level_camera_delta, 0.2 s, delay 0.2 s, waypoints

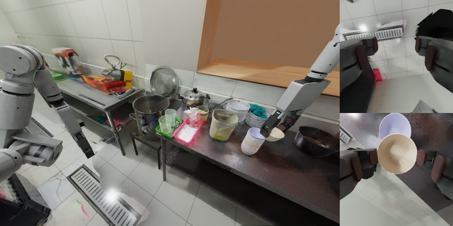R 542 434 430, -1 100 0, 97 0 24, 85. L -441 522 382, 3 100 -7, 76 -7 -65, 102. Base. Camera 673, 1 59 81, 100 -1 0

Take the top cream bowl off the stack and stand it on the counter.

R521500461500500499499 L500500500 B500500499
